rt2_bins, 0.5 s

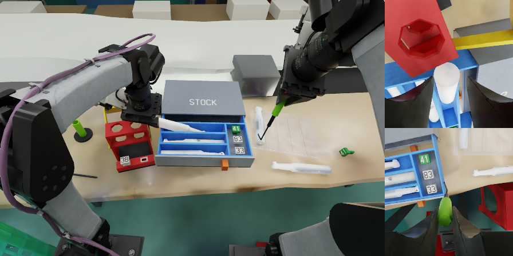R 294 -199 317, 53 0 -85, -11 -99 -7, 17. L 346 129 154, 25 12 -96, 97 -1 25, 43. Camera -69 -6 628, 64 3 -77, 7 -100 2

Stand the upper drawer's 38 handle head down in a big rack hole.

0 128 128 128 128 128 128 255 128 129 129 128 128 127 127
